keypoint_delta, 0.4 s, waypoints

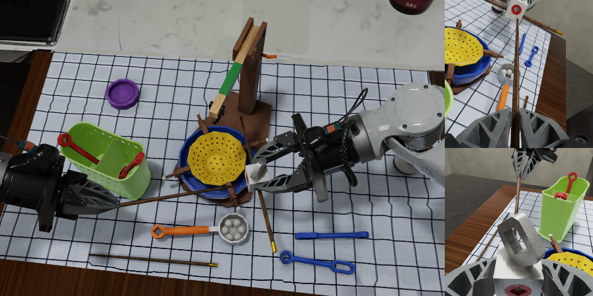R 64 633 244, -88 43 -18, -19 0 98, 34. L -183 639 195, 86 50 -8, 16 -42 -89, 5. Camera 806, 0 91 42, 100 0 0

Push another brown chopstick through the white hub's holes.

R500500500493500533506500466 L501497505500499505501495495
